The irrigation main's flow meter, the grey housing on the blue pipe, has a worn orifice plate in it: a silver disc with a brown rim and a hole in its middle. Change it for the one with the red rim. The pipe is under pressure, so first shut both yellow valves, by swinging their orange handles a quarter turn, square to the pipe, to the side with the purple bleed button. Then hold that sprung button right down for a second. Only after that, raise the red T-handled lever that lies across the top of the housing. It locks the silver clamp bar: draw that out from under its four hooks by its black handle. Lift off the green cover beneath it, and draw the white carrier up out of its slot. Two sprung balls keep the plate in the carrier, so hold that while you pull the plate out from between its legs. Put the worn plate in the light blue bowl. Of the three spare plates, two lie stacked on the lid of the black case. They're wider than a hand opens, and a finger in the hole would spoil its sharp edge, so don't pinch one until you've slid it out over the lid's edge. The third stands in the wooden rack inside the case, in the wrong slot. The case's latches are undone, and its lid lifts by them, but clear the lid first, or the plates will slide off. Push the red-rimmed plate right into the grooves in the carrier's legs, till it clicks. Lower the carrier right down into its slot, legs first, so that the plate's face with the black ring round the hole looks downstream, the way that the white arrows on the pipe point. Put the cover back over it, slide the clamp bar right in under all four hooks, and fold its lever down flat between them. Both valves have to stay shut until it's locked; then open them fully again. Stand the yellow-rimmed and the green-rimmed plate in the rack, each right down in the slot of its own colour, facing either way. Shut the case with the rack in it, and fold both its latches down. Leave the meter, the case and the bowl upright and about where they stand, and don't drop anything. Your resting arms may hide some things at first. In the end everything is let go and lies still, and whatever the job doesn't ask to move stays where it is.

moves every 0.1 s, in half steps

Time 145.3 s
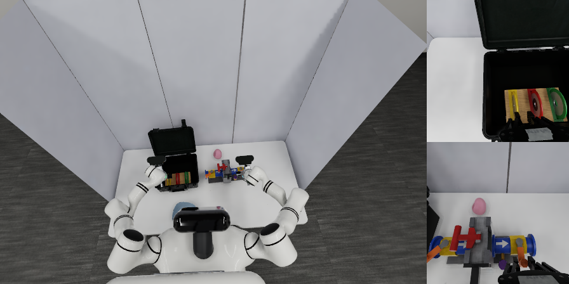C556 R537811400494586550599500512021e580729323 L422812391495593537599500514019e400735315

R505474496500502500486
R505474496500502500491
R503474498500500500486
R503474498500500500490
R503484498
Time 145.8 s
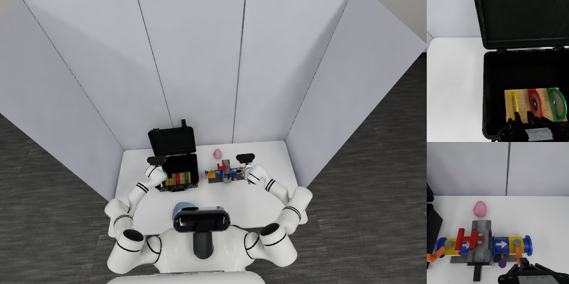C556 R537805399494586550599500512000e582726323 L422812391495593537599500514019e400735315

R503494500
hold
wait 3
R490502503e490500507
R452508508498502504500e465504523
R399516512495502506500e429508542
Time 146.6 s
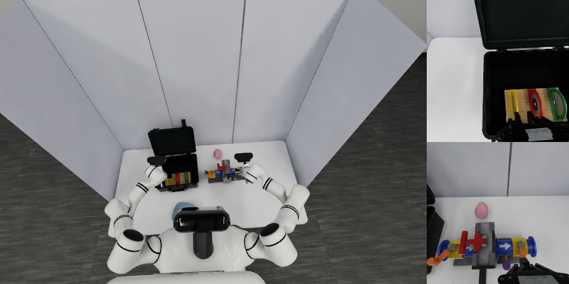C556 R532806401494587549600501510000e576726326 L422812391495593537599500514019e400735315

R355520509495500506500e396508554
R327520498496498505500e373504551
R322516487e362498542
R335510477500492497500e362494524
R361506473505492494500e375492509
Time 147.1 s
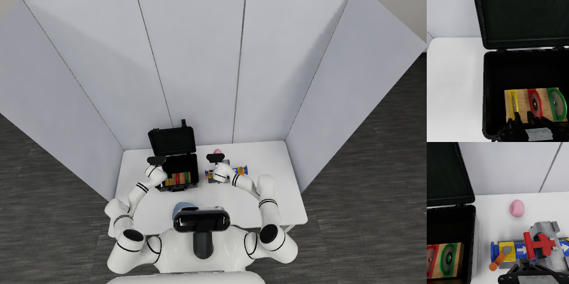C556 R494810399493588548600503509000e548726336 L422812391495593537599500514019e400735315

R396504472505494494500e400492499
R436500480504494495500e438494496
R473500490e473498497
R495502496
hold
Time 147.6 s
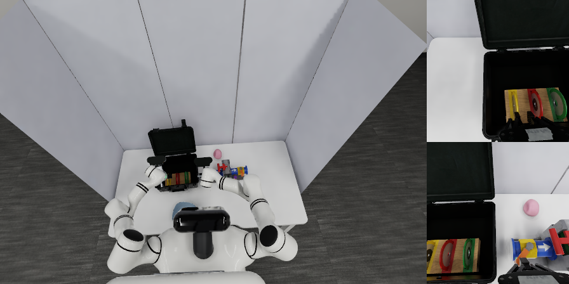C556 R483810396494587550599500512000e535725336 L422812391495593537599500514019e400735315

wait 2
R500506500500500500514
R501510502500500500509
R498512501500500500512
R498514501500500500506
R498514501500500500511
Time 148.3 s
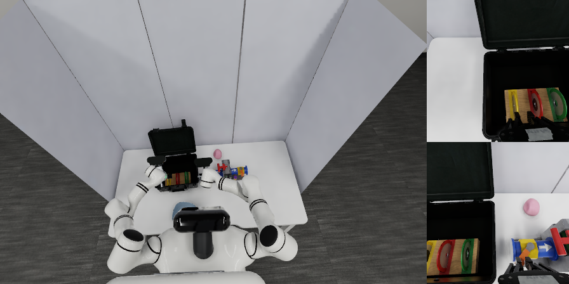C556 R483813397494587550599500512015e534725336 L422812391495593537599500514019e400735315

R498514501500500500509
R498516501500500500511e491492502
R497518502500500500508e490492503
R496518508500500500505
R498524507
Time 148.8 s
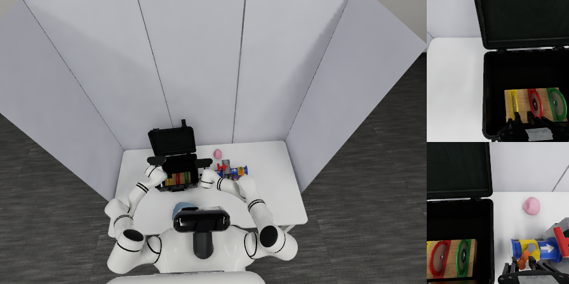C556 R483818399495586550599499511027e531725335 L422811391495593537599500514019e400735315

R494522499
R495518496
R496510498
R498504497
R499500498500498503486
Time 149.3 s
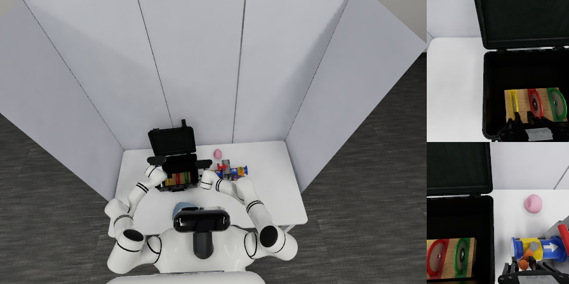C556 R483820398495587550599500512025e529726334 L422811391495593537599500514019e400735315

R497500500498498501486
R502500503500500500490e498494504
hold
hold
hold
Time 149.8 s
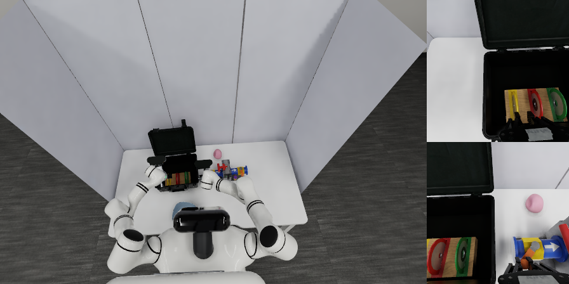C556 R483821398494587550599500512016e530726334 L422811391495593537599500514019e400735315

R511498495500500500504
R522498489
R521502492
R528504497500502497508
R536504496500502497507
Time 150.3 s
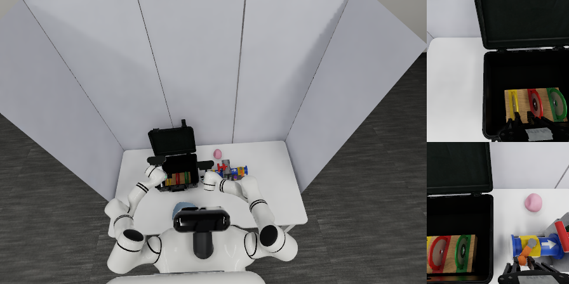C556 R485820396492586550599501513024e535726335 L422811391495593537599500514019e400735315

R542504496
R543506498e528490512
R540504500e520488510
R534500505
R524502505
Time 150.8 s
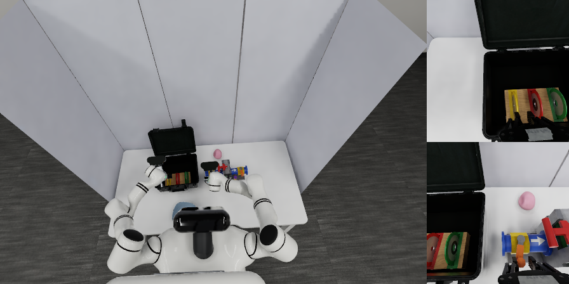C556 R491820395493587550599501513027e541725337 L422811391495593537599500514019e400735315

R524502505
R521502505
R521502505
R518502504
R515502504
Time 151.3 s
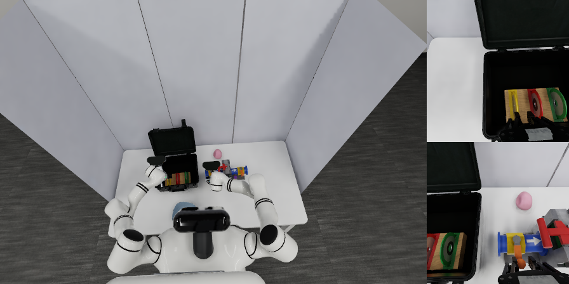C556 R493820396493587550599501512027e543725337 L422811391495593537599500514019e400735315

R506494501
R500484500
R502478499
R500476497
R502476496
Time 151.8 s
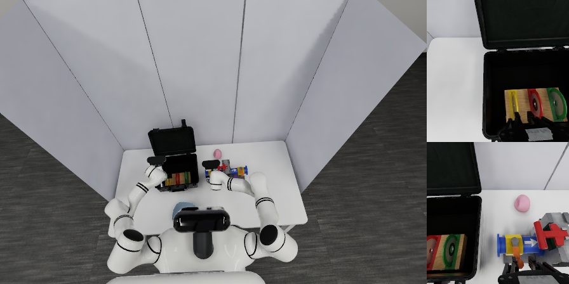C556 R493815396494586550599500512027e544722338 L422811391495593537599500514019e400735315

R502476496
R502476496500500500489
R501476494500500500489
R502476496499500498486
R502476496499500498491
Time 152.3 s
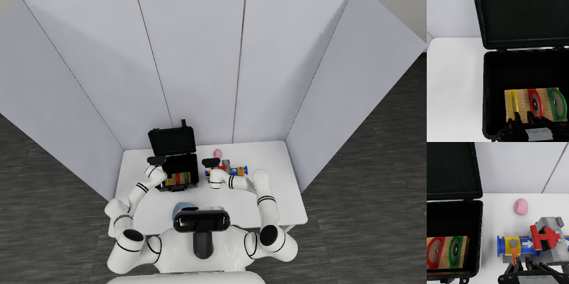C556 R493809395494586550599500512012e546719340 L422811391495593537599500514019e400735315

R501476494500500500486
R502476493500500500491
R502486496
hold
R500502497
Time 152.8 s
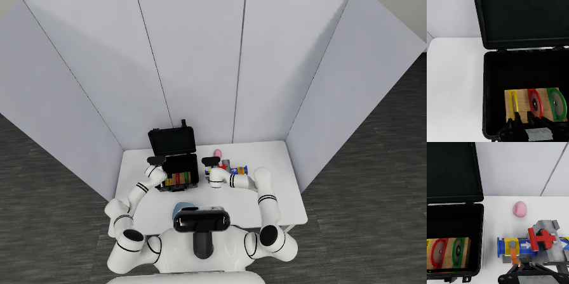C556 R493805394494586550599500512000e547717341 L422811391495593537599500514019e400735315

R500504497
R500504497
hold
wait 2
R508502501e512502499
R531504505502500503500e538508494
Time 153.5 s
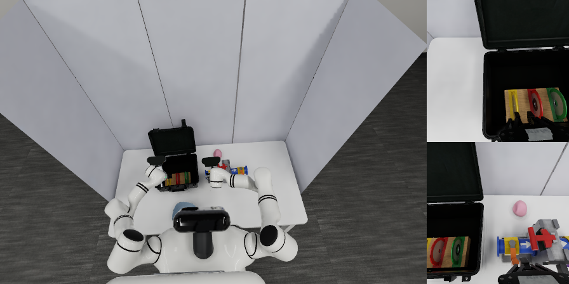C556 R494805394494586550599500513000e550717340 L422811391495593537599500514019e400735315

R563506508505500506500e577514486
R595508505508500507500e607518474
R610506494509498506500e620518457
R610506481508498504500e619514445
R600502471507498502500e603508442
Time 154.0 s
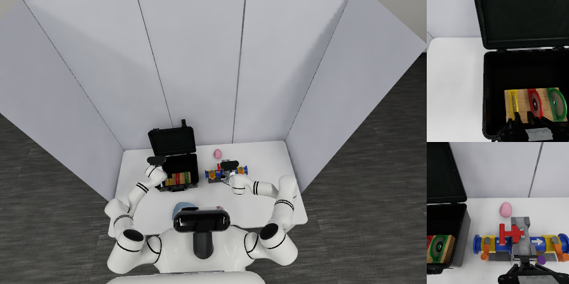C556 R515806392487582556599505516000e573721332 L422811391495593537599500514019e400735315

R581498468507498502500e581504445
R551498478e552500462
R525500489e521500485
R506500498
hold
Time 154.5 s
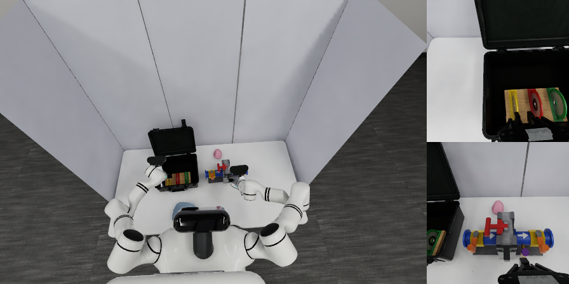C556 R524806388486581557598506516000e583722325 L422811391495593537599500514019e400735315

hold
hold
R500506510503498500500e500512493
R499526533508496501500e493538478
R506554545513496501500e485568459
R518576539513496498500e479580444
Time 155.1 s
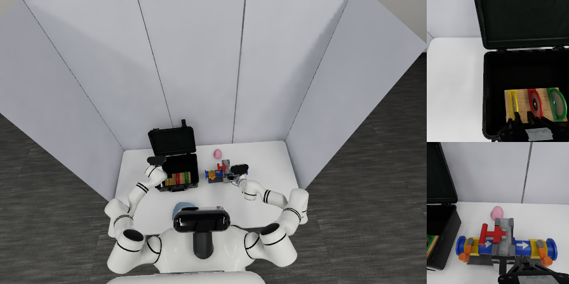C556 R525812397485576564598503520000e582729321 L422811391495593537599500514019e400735315

R525582517508496494500e476572443
R519564499504498495500e480548460
R504530492e491522482
R498506497
hold
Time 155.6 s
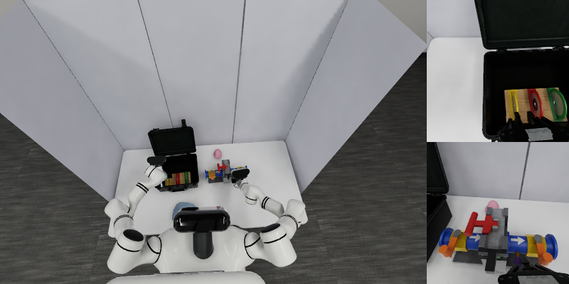C556 R529822398486574566598499522000e578738313 L422811391495593537599500514019e400735315

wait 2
R498504504
R496510508
R497510510
R494506509
R496506508
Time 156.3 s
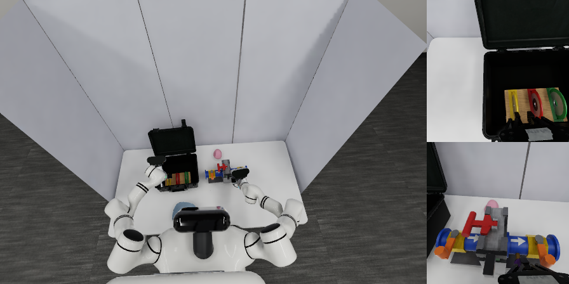C556 R529824400486574566598499522000e577739314 L422811391495593537599500514019e400735315

R496508508
R495506506
R496506505
R496506505
R499504506
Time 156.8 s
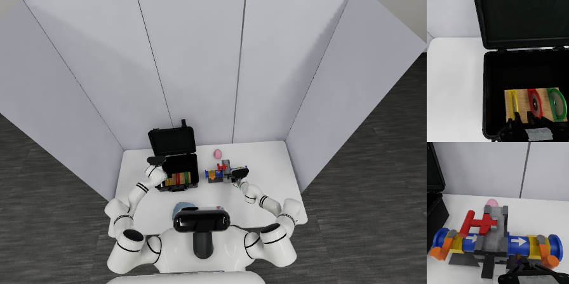C556 R529826401486574565598500522000e575739315 L422811391495593537599500514019e400735315

R496502505
R497502502
R496504501
R498504501
R498506501
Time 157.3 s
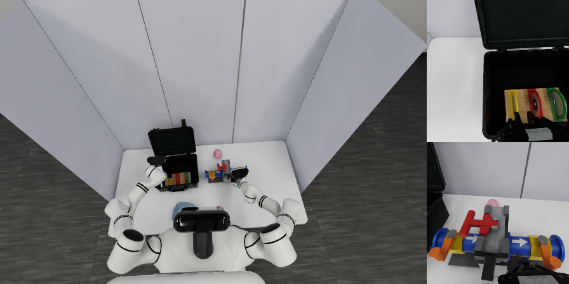C556 R528827401486574566598499522000e575740315 L422811391495593537599500514019e400735315

R500506500
R500506500
R500506500
R499508498
R499508498
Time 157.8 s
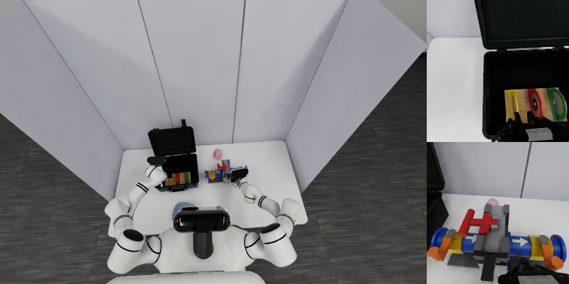C556 R528828402486574566598499522000e574740315 L422811391495593537599500514019e400735315

R499508498
R500506497
R500506497
R502506496
R502506496
R502506496
R502506496
R501506494
R501506494
R502506496
R502506496
R501506494
R501506494
R502506496
R502506496
R501506494
R501506494
R502506496
R502506496
R501506494
R501506494
R502506496
R502506496
R501506494
R501506494
R502506496
R502506496
R501506494
R501506494
R502494493
R501484492
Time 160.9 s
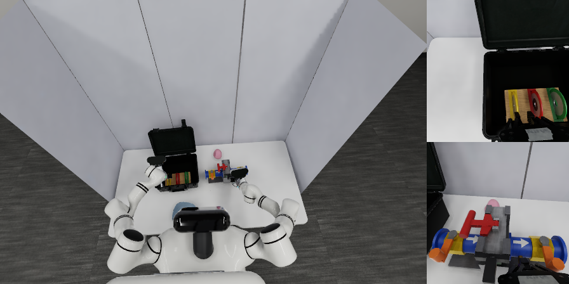C556 R528827402485574566598500522000e574740315 L422811391495593537599500514019e400735315

R505478489
R506478488
R508478487
R505480484
R507480482
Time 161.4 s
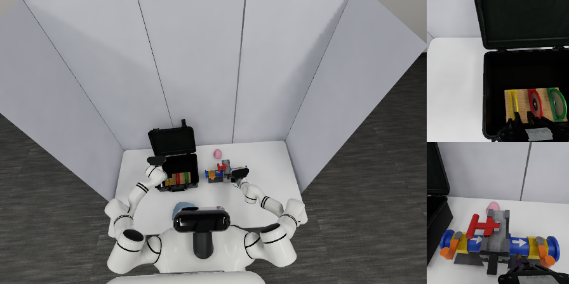C556 R528821398485574566598500522000e579738314 L422811391495593537599500514019e400735315

R505480484
R505480484500500500514
R505478484500500500506
R508476487499500498507
R506476491
